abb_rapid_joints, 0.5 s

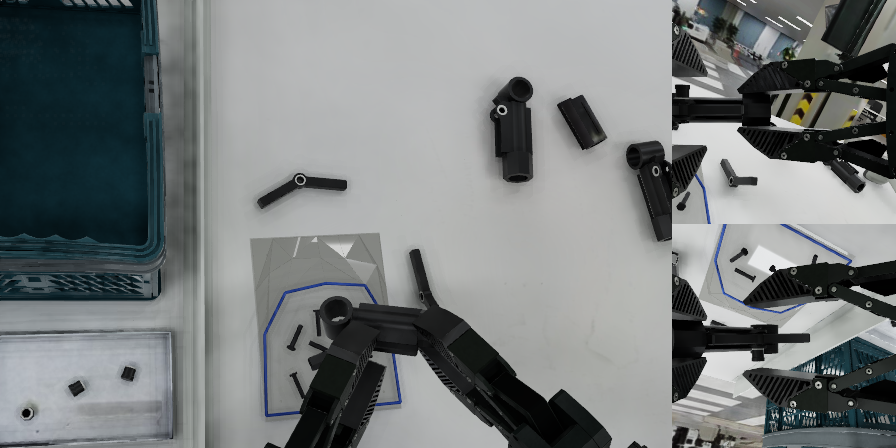R joints 7 -41 41 -113 70 12 14, 400 -79 123, 73 48 -49, 37 32 87, 30. L joints -14 34 -74 -94 -27 17 33, 389 -23 107, 82 -55 -16, -38 -32 -87, 56. Camera 295 193 846, 26 -25 -93, -6 -97 24
T_ROB_R: MoveAbsJ [6.7,-41.0,40.9,-112.7,69.6,12.4,14.0], vmax, fine, tool0;
T_ROB_R: g_MoveTo 29.9;
T_ROB_L: MoveAbsJ [-14.1,34.0,-74.5,-93.6,-27.4,17.4,33.2], vmax, fine, tool0;
T_ROB_L: g_MoveTo 55.5;

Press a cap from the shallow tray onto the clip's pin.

T_ROB_R: MoveAbsJ [6.7,-41.0,41.0,-112.6,69.6,12.5,13.9], vmax, fine, tool0;
T_ROB_R: g_MoveTo 0.0;
T_ROB_L: MoveAbsJ [-14.3,33.9,-74.2,-93.6,-27.3,17.7,32.8], vmax, fine, tool0;
T_ROB_L: g_MoveTo 25.3;
